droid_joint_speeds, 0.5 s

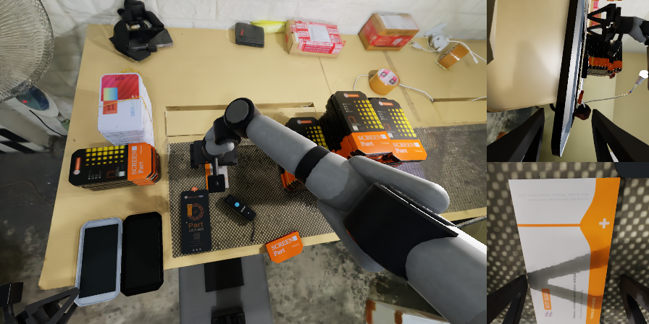R joints -43 -4 -51 -42 -77 -51 -55, 475 24 14, 1 -1 -100, 0 100 -1, 79. L joints 29 90 -23 -86 103 22 -80, 184 353 8, 57 -80 -17, 11 -13 99, 42. Camera 264 40 583, 34 -17 -93, -12 -98 14

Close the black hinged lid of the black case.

[0.01, 0.02, -0.02, -0.03, 0.01, 0.01, 0.00, 0.11, 0.00, 0.00, 0.00, 0.00, 0.00, 0.00, 0.00, 0.53]
